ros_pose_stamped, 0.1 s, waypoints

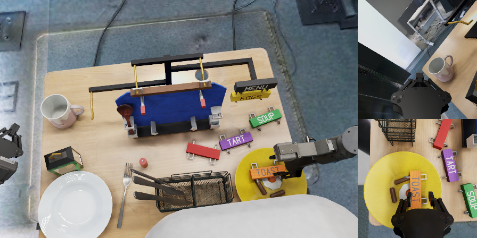R 238 -260 66, 4 49 -87, 100 1 5, 41. L 402 422 203, 92 -34 -18, -36 -62 -70, 0. Camera 96 43 912, 36 -5 -93, -13 -99 0
right_pose: {position: {x: 0.2384, y: -0.2601, z: 0.0662}, orientation: {x: -0.677, y: -0.690, z: -0.197, w: 0.164}}
right_gripper: {position: 0.0413}
left_pose: {position: {x: 0.4016, y: 0.4223, z: 0.2026}, orientation: {x: -0.646, y: 0.415, z: -0.625, w: 0.141}}
left_gripper: {position: 0.0000}

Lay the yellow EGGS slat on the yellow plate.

right_pose: {position: {x: 0.2708, y: -0.2443, z: 0.0862}, orientation: {x: -0.631, y: -0.719, z: -0.283, w: 0.068}}
right_gripper: {position: 0.0428}
left_pose: {position: {x: 0.4007, y: 0.4217, z: 0.2024}, orientation: {x: -0.644, y: 0.418, z: -0.626, w: 0.138}}
